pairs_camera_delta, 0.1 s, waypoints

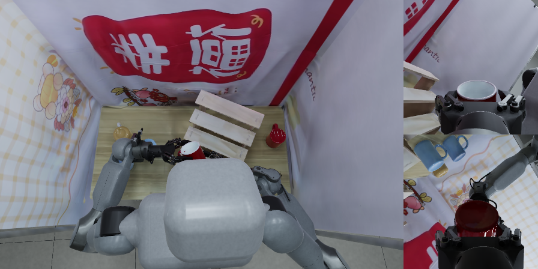R -28 93 1031, -94 -33 4, -25 60 -76, 79. L -34 62 1004, 98 -4 -21, -15 59 -79, 88. Camera 1331, 0 -30 -96

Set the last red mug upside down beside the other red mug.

R: position x=+20 y=+15 z=+16 rotation rx=+0.4 ry=-0.3 rz=+0.5 grip=-15 | L: position x=-15 y=-3 z=+6 rotation rx=+0.0 ry=-0.6 rz=-0.2 grip=+1
